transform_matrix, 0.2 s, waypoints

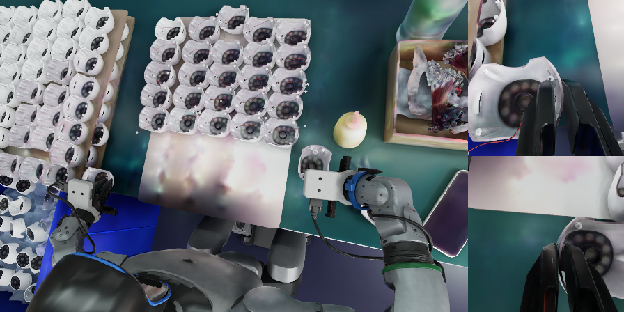R 221 -166 59, 6 70 -71, 99 3 12, 6. L 145 321 68, 77 11 -63, -3 -98 -20, 7. Camera 168 -186 709, 12 29 -95, 17 -95 -27
right matrix: -0.106 0.992 0.063 0.221 0.709 0.031 0.704 -0.166 0.697 0.120 -0.707 0.059; gripper: 0.006
left matrix: 0.640 -0.032 0.768 0.145 -0.176 -0.979 0.106 0.321 0.748 -0.203 -0.632 0.068; gripper: 0.007

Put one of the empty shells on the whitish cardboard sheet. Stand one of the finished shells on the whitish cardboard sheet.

right matrix: -0.089 0.994 0.068 0.221 0.699 0.013 0.715 -0.161 0.710 0.111 -0.696 0.061; gripper: 0.000
left matrix: 0.632 -0.101 0.769 0.148 -0.207 -0.977 0.041 0.316 0.747 -0.185 -0.638 0.071; gripper: 0.000
